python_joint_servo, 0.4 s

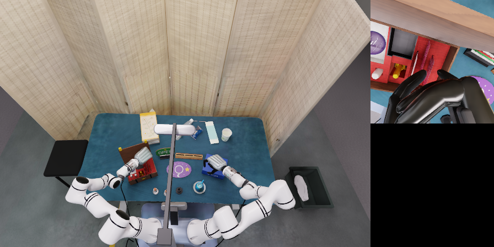R joints 29 -47 19 -114 -88 37 8, 348 -189 203, -27 66 -70, 88 46 9, 34, tips -23 101 115, -42 127 138, -43 79 93, -54 79 74, -68 84 61. L joints -40 -71 -16 -91 84 37 50, 458 218 133, 7 -6 -100, 63 -77 9, 15, tips 28 98 114, 53 113 133, 49 78 87, 63 78 74, 72 83 55. Camera -123 -33 1402, 56 -2 -83, 0 -100 2
right.servo_j([0.507, -0.819, 0.325, -1.995, -1.531, 0.645, 0.137])
right.gripper.move(0.034)
right.move_thumb(-0.023, 0.101, 0.115)
right.move_index(-0.042, 0.127, 0.138)
right.move_middle(-0.043, 0.079, 0.093)
right.move_ring(-0.054, 0.079, 0.074)
right.move_little(-0.068, 0.084, 0.061)
left.servo_j([-0.702, -1.243, -0.277, -1.581, 1.473, 0.653, 0.879])
left.gripper.move(0.015)
left.move_thumb(0.028, 0.098, 0.114)
left.move_index(0.053, 0.113, 0.133)
left.move_middle(0.049, 0.078, 0.087)
left.move_ring(0.063, 0.078, 0.074)
left.move_little(0.072, 0.083, 0.055)

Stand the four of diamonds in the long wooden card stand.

right.gripper.move(0.039)
right.move_index(-0.042, 0.126, 0.138)
left.servo_j([-0.800, -1.329, -0.087, -1.195, 1.956, 0.842, 0.429])
left.gripper.move(0.013)
